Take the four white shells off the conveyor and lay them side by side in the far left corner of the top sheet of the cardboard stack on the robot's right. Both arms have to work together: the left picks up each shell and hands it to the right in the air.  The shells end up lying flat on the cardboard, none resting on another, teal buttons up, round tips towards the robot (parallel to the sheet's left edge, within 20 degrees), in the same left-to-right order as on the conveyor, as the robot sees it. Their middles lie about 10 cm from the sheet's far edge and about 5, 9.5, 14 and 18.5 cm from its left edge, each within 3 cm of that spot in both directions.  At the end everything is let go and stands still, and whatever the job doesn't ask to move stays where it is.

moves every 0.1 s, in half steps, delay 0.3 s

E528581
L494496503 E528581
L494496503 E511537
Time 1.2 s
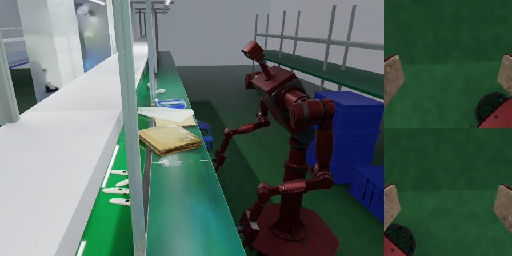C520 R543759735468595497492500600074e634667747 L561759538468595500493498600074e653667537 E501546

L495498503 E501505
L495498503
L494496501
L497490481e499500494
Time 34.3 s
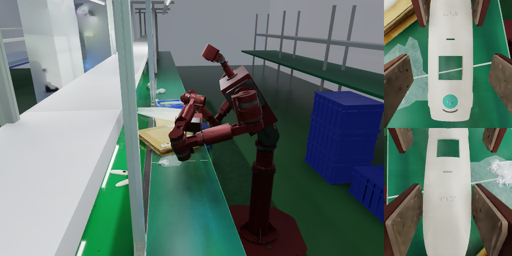C520 R496657643494575434400500508036e540660706 L495654633501591540600502491059e484615538 E506560

R500484500 L502474502
R500490500 L500484500
hold
hold
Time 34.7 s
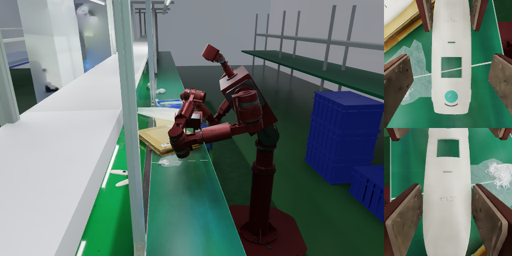C520 R496654643494575434400500508036e539658705 L495649633501591541600502491059e483613540 E506560

hold
L492500504500496500500e500502502
L466498509502482500500e502508504
L432496513506464498500e506516506
L402496512506446498500e508524508
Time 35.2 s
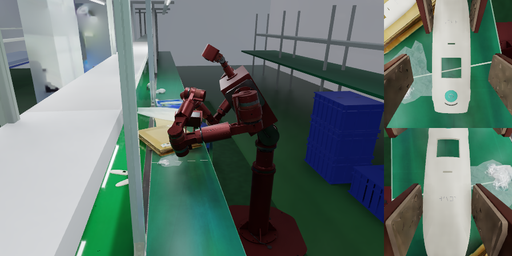C520 R496653643494575434400500508036e538658705 L494647633501591541600502492059e483612541 E506560

L378500504508432496500e510530512
L360506489510422494500e514536512
L349518469508412492500e516540514
L349532445506406490500e518540518
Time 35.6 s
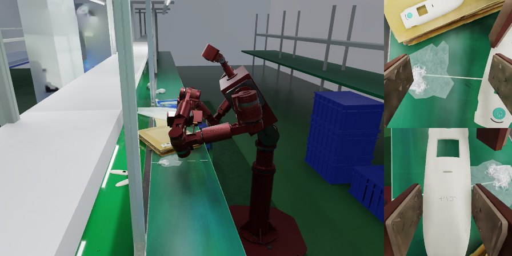C520 R496653643494575434400500508036e538658705 L477646635488590542597501525059e484615542 E506560

L356544421504402490500e522542516
L372560399502398490500e524544518
L394570384500400492500e526544517
L420578374498406492500e526542515
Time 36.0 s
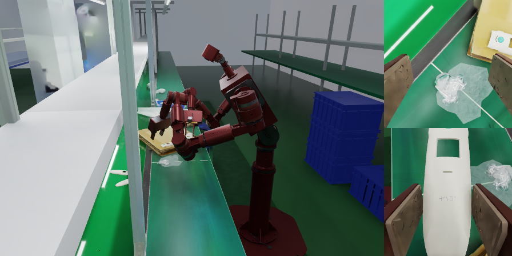C520 R496653643494575434400500508036e538658705 L445651626467589532559493581059e487623545 E506560

L446578375494414494500e526538515
L468576379490422496500e524532514
L486568392490434498500e522528512
L498556410490448498500e518524510
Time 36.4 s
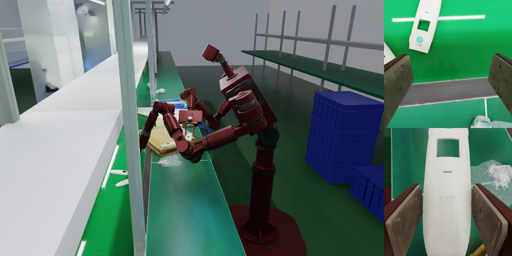C520 R496653643494575434400500508036e538658705 L424666600459591502488492599059e493632549 E506560

L505542434490462498500e514516508
L505524464494478500500e508508506
L502508488498492500500e504504502
hold
